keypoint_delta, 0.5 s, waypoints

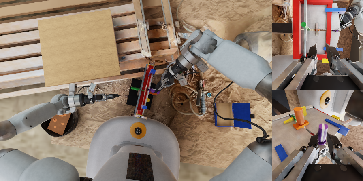R 97 786 66, -56 61 -56, -8 -71 -70, 18. L -97 858 45, 99 6 12, 6 -100 0, 19. Camera 1233, 0 100 8, 100 0 0

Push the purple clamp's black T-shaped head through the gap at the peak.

R503500500500517517497482483 L500500500500495500500504500
